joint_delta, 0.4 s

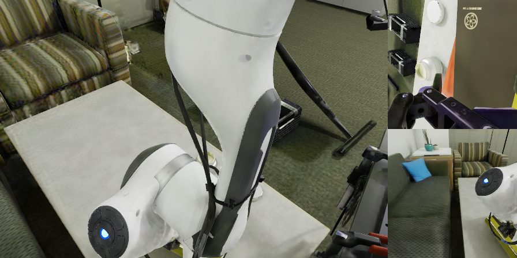R joints 26 61 3 -103 -59 129 72, 471 136 155, 8 -66 -75, -10 74 -66, 89. Camera 236 446 756, 45 -60 -66, -80 -60 0

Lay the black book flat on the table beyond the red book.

R562604513672562369478500
